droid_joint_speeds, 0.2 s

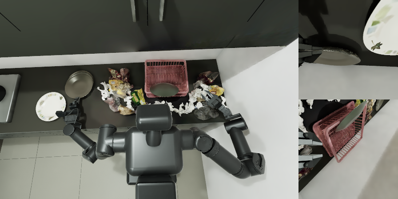R joints 67 -50 -41 -118 -24 -17 26, 334 -393 210, 80 49 -34, 59 -66 46, 22. L joints 12 20 52 -80 109 47 23, 370 605 60, 88 10 -46, 46 4 89, 3. Camera -28 18 1238, 30 -1 -95, -3 -100 0

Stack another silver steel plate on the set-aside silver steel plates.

[0.00, 0.00, 0.00, 0.00, 0.00, 0.00, 0.00, 0.80, 0.12, -0.07, 0.10, -0.17, 0.10, 0.05, 0.07, 0.89]
